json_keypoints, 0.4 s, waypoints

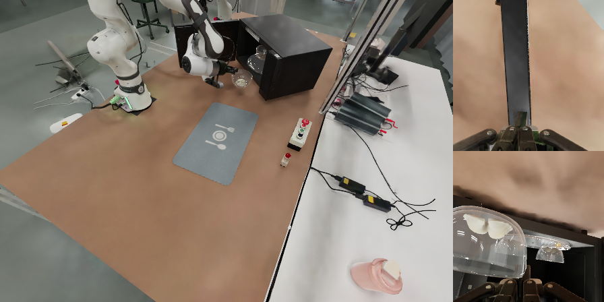R 424 -136 160, 33 86 -40, -95 28 -16, 6. L 112 23 300, 0 0 -100, -72 69 0, 0. Camera 830 -1097 772, -23 55 -80, 88 47 6
{"right": {"points": [385.4, -239.3, 207.3, 436.9, -140.0, 161.9, 412.0, -132.6, 157.6]}, "left": {"points": [111.7, 22.6, 419.8, 105.1, 29.5, 299.8, 119.5, 15.7, 299.8]}}

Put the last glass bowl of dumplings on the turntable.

{"right": {"points": [345.4, -149.9, 207.5, 386.3, -46.2, 161.8, 367.0, -42.1, 158.4]}, "left": {"points": [111.2, 24.5, 412.8, 103.6, 32.3, 292.9, 118.2, 18.3, 292.7]}}
